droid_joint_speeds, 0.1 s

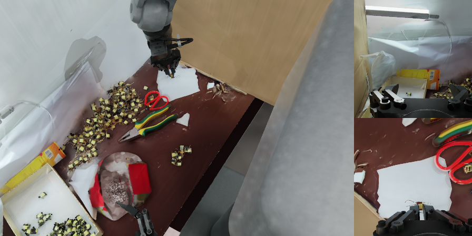R joints 46 72 -144 92 38 1 -29, 400 -306 36, -10 -15 -98, 79 59 -18, 9. L joints 124 -69 -30 -135 -7 -1 -8, 292 191 218, 94 -15 -31, -16 -99 -2, 89. Camera 122 195 842, 21 -40 -89, -89 -46 0

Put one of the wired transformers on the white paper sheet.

[-0.13, -0.02, 0.04, -0.09, -0.03, -0.02, 0.03, 0.95, 0.00, 0.00, 0.00, 0.00, 0.00, 0.00, 0.00, 0.00]
